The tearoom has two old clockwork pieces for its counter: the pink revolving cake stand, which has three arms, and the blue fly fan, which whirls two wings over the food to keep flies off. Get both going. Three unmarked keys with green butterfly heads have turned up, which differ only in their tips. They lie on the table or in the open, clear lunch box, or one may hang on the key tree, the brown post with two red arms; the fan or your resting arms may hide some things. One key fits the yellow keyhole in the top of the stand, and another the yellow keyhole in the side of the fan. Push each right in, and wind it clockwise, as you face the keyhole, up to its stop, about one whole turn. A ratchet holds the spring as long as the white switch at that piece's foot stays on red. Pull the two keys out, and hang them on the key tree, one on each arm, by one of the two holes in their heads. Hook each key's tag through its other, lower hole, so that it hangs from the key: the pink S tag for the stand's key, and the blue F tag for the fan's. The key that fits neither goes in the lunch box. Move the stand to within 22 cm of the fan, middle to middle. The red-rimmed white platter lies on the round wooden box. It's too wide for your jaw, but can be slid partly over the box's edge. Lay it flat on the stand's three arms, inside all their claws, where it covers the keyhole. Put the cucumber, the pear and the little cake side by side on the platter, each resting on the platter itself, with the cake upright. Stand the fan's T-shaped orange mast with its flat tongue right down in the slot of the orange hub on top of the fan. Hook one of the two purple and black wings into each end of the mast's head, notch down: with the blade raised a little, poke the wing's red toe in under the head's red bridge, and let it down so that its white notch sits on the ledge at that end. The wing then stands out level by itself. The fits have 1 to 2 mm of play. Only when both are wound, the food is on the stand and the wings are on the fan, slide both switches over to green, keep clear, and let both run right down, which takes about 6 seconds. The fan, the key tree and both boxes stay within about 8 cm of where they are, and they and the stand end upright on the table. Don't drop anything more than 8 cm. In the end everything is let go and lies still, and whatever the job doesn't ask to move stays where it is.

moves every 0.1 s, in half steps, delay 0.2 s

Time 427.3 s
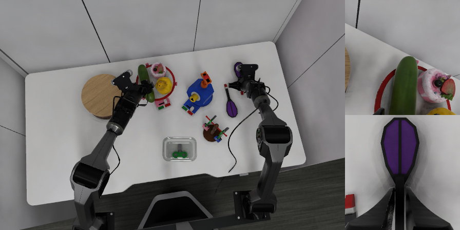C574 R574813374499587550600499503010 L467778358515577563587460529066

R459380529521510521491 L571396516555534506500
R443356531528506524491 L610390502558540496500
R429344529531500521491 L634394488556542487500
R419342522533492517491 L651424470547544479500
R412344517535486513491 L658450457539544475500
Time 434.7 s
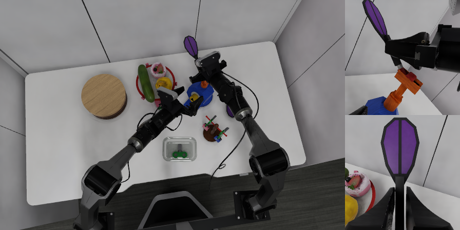C574 R520757374460550577588498548010 L517762343569528567571455446090

R502510493493498498491
R501510494492498496491
R501510494492498496491
R501512494490498497491
R500508497493498498491
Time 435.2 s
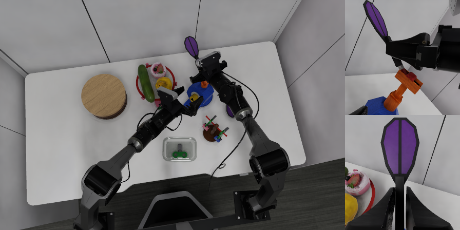C574 R520758373461553575588498547010 L517762343569528567571455446090

R499506498493498498491
R500506500493498498491
R500508500493500498491
R500508500493500498491
R500508500493500498491
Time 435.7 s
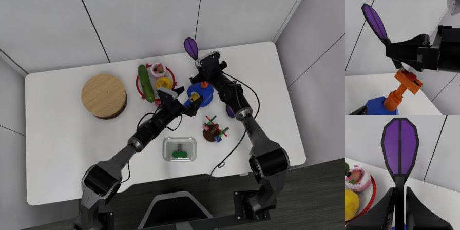C574 R520758372461555574588498548010 L517762343569528567571455446090

R501508502493500498491
R501508502492500496491
R500508500492500496491
R502506499492500496491
R502506499495500496491
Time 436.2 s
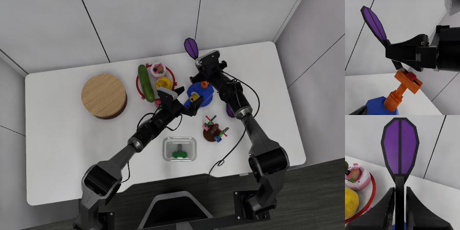C574 R521759373462558572588499547010 L517762343569528567571455446090

R501504502
hold
hold
hold
hold
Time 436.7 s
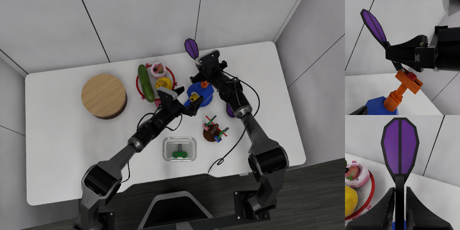C574 R521760373463559571588499547010 L517762343569528567571455446090

hold
hold
hold
hold
R500502500496500498491
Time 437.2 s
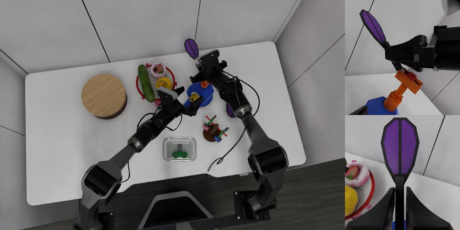C574 R521760373463560571588499547010 L517762343569528567571455446090

R500504500492500496491
R500504500491500495491
R500506500488500494491
R500506500488500494491
R500506500488500494491
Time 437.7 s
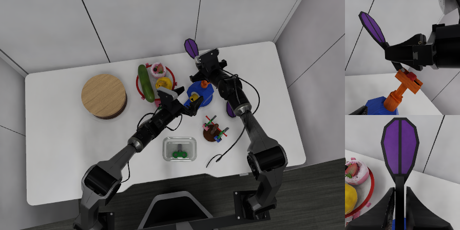C574 R521760373464564568588499547010 L517762343569528567571455446090

R499506498491500495491
R499506498491500495491
R499506498491500495491
R500506500491500495491
R500506500491500495491
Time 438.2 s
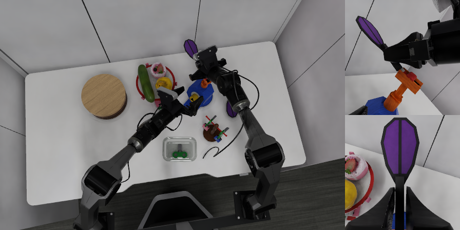C574 R521762373467570563588499547010 L517762343569528567571455446090

R499506498491500495491
R499506498491500495491
R499506498491500495491
R499504498491500495491
R499504498492500496491
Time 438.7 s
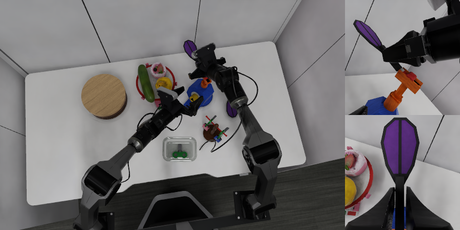C574 R521762373470575559588499547010 L517762343569528567571455446090

R500504497492500496491
R499506498492500496491
R499506498492500496491
R499504498492500496491
R500504497492500496491
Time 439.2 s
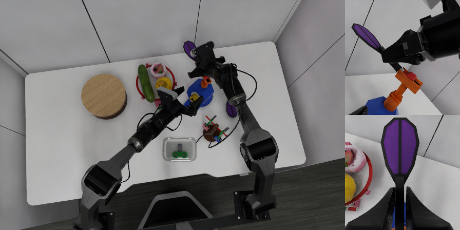C574 R521763373472579555588499547010 L517762343569528567571455446090

R500506497492498496491
R499506498492498496491
R499504498492500496491
R500504497492500496491
R500504497494500495491
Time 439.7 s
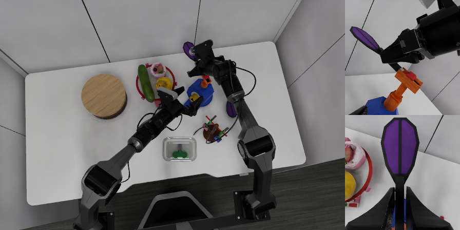C574 R521764373474582550588499548010 L517762343569528567571455446090

R500504497495500496491
R499504498
R499504498
hold
hold
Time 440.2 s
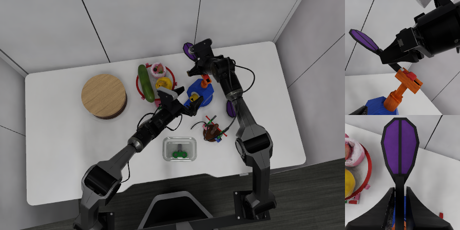C574 R521764373475584548588499547010 L517762343569528567571455446090

hold
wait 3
R500502497497500500523
R500502497497500500523
R499502498499500498517
hold
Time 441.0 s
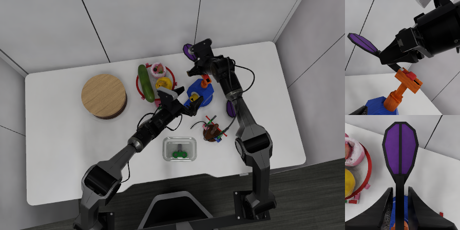C574 R521765373476585547588499548029 L517762343569528567571455446090

R500494503
R501494502
R501494502
R505484496
R509472488
R511460481
R516450478
